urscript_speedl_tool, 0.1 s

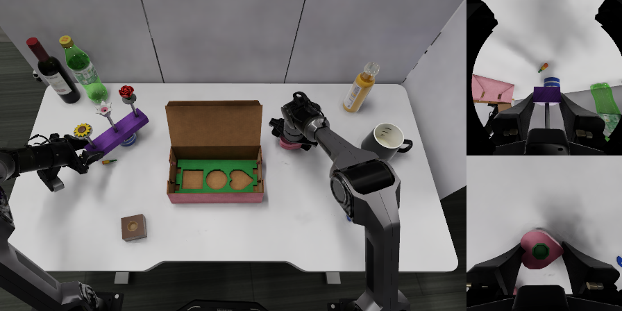R 179 830 476, 11 97 21, 86 1 -51, 65. L -380 771 410, 51 68 52, -72 1 69, 46. Camera 853, 0 89 45, 100 0 0

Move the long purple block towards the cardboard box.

speedl(in_tool([0.000, 0.000, 0.000, 0.00, 0.00, 0.00]), a=5) # right
rq_move(107) # right
speedl(in_tool([0.049, -0.065, -0.043, -0.03, 0.01, -0.04]), a=5) # left
rq_move(253) # left
